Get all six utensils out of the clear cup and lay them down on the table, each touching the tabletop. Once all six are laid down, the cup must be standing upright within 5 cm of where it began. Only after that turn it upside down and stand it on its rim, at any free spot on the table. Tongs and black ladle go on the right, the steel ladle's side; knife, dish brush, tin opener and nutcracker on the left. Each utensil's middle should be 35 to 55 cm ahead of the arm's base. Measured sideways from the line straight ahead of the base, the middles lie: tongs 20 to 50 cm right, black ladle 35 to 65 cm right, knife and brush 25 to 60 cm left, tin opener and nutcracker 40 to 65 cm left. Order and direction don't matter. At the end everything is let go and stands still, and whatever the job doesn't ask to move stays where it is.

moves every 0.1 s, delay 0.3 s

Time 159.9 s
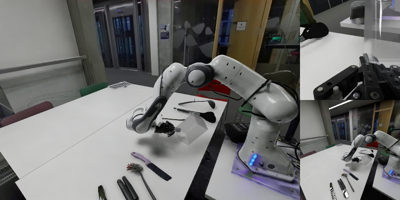C524 R543645448597525506502516401003e554543419

R503497492488504496497
R502494494492504496497
R502492495495504497497
R501490495497503497497
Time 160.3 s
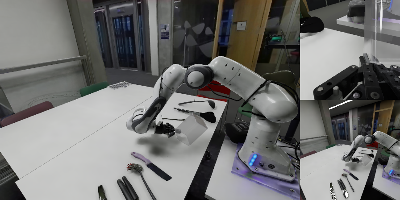C524 R543647447597525502501505400003e554545420

R500488494497503497497
R500488494497502497497
R500488494498502497497
R500490495499502497497
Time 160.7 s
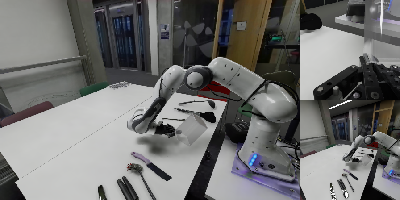C524 R544647447597525500500502400003e554546421

R500494497
R500497498
hold
hold
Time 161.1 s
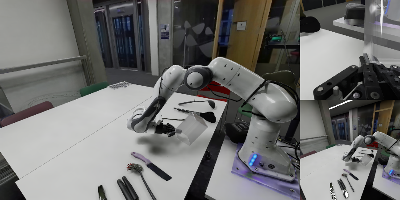C524 R544645445597522498498500400003e554546421

hold
hold
hold
hold
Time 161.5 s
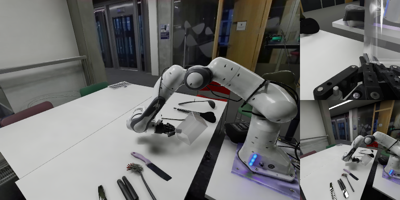C524 R544645445598522498498500400003e554547421

hold
R500504501501500501497
R500508501501500502497
R499514501503501503497
R498520501506501504497
R496524501509502505497
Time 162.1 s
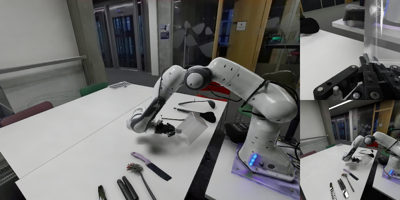C524 R544645445598522498498500400003e553547421

R495525501511503506497
R494523502513503506497
R493521502514504506497
R492522502514504507497
